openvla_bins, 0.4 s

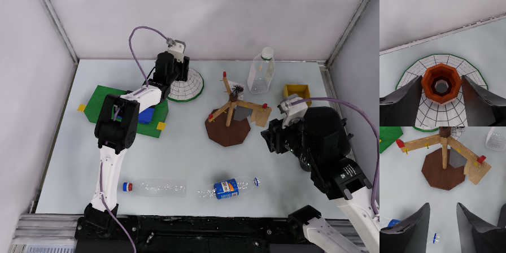R 229 12 811, -39 -50 77, 90 -38 21, 37. L -35 -247 1158, 34 -63 70, 93 31 -18, 47. Camera 983, -1 -51 -86

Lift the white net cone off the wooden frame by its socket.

118 72 141 78 156 169 105 129 128 128 128 128 128 191
